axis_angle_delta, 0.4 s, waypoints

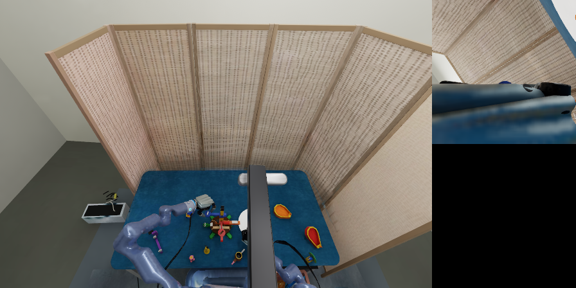R 394 -131 140, 93 -24 28, 37 54 -76, 21, tips -33 86 128, -31 129 131, -28 83 92, -42 84 79, -72 97 93. L 420 150 218, -41 -21 -89, 65 -75 -12, 36, tips 18 78 125, 15 136 127, 15 85 84, 29 85 71, 58 99 87. Camera -56 73 1302, 70 4 -72, 5 -100 0

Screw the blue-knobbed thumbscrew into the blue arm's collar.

right position: 1.5 4.2 2.7; rotation: -0.82 -0.34 0.47 26.8; gripper: 0.0; thumb: 0.0 0.0 0.0; index: 0.0 -0.1 0.0
left position: 0.0 0.0 0.0; rotation: -0.32 -0.25 0.91 0.1; gripper: 0.0; thumb: 0.0 0.0 0.0; index: 0.0 -0.1 0.0; little: 0.0 0.0 0.0
